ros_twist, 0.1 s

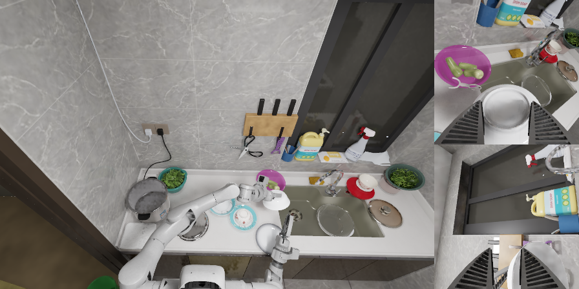R 424 -461 279, 79 -31 53, 55 -3 -84, 42. L 552 -385 324, 40 -62 -67, -52 -76 39, 71. Camera -116 -33 1420, 70 -1 -71, 1 -100 2

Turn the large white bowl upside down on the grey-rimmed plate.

right_twist: {linear: {x: -0.033, y: -0.050, z: 0.021}, angular: {x: -0.74, y: 0.72, z: -0.15}}
right_gripper: {position: 0.043}
left_twist: {linear: {x: -0.059, y: -0.005, z: -0.228}, angular: {x: 0.23, y: -0.55, z: -0.48}}
left_gripper: {position: 0.031}
